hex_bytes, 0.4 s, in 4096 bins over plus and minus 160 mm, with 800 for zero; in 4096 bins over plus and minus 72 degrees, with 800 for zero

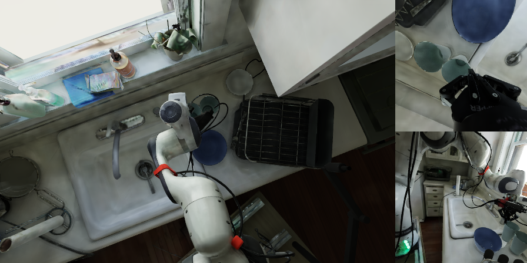R -53 1025 173, 8 99 10, -64 13 -76, 3. Camera 1151, 0 99 11, 100 0 0

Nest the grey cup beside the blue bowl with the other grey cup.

7FB78147F800800800FFF
